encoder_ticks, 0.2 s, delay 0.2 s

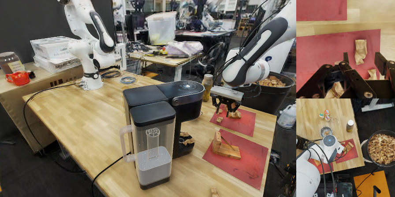R joints -4 31 -8 -124 10 154 59, 540 -121 59, -1 1 -100, 98 18 -1, 49. Camera 264 598 542, 69 -52 -50, -61 -79 -2
2002,2401,1958,636,2162,3804,2716,49

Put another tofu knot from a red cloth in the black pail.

2002,2408,1958,646,2156,3807,2721,48
